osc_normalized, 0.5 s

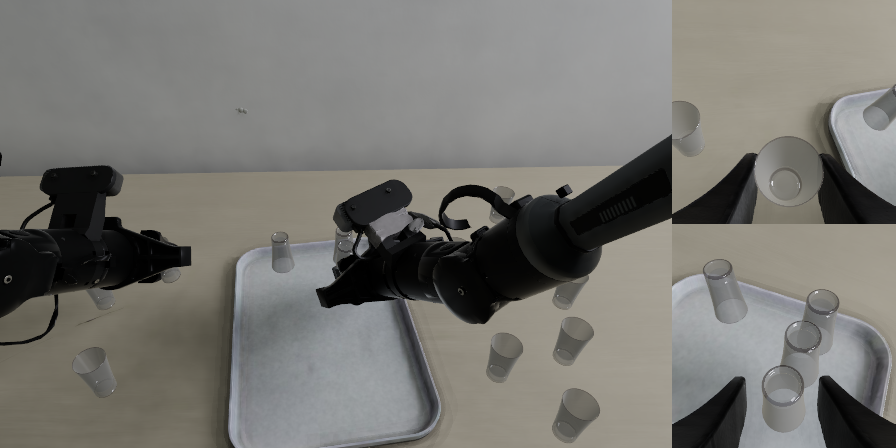R 419 -40 61, 67 43 -61, 53 -85 -2, 40. L 407 200 99, 75 -21 -63, -15 -98 14, 32. Camera 6 -21 462, 78 1 -63, 0 -100 -2

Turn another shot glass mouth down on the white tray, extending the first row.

[-0.127, -0.072, 0.292, 0.416, 0.161, -0.197, -0.03, -0.127, -0.301, 0.248, -0.419, 0.087, 0.119, 0.43]
